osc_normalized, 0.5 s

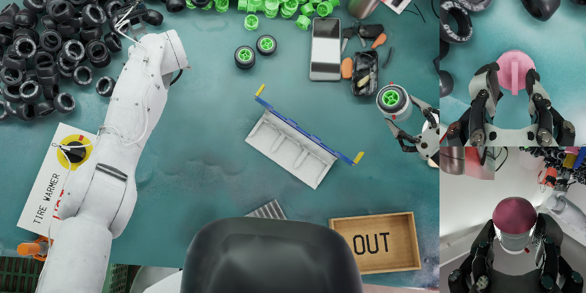R 457 -315 213, 70 70 -15, -70 64 -31, 60. L 596 220 48, 34 18 -92, 45 -89 -1, 36. Camera 167 31 1299, 17 1 -99, 7 -100 0

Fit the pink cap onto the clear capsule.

[0.000, 0.000, 0.000, 0.000, 0.000, 0.000, 0.68, 0.002, -0.005, -0.027, -0.004, 0.005, -0.010, 1.00]
